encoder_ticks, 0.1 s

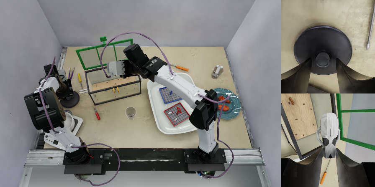R joints 47 114 114 -42 0 -58, 391 74 242, 50 53 -68, 78 7 62, 25. L joints 22 104 65 -31 2 6, 336 442 33, 33 9 -94, 28 -96 0, 46. Camera -150 22 976, 47 0 -88, -1 -100 0
2583,3349,3342,1571,2047,1384,25,2300,3235,2793,1691,2075,2117,46

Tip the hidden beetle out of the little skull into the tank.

2636,3362,3332,1561,2210,1251,0,2300,3235,2793,1691,2075,2117,46
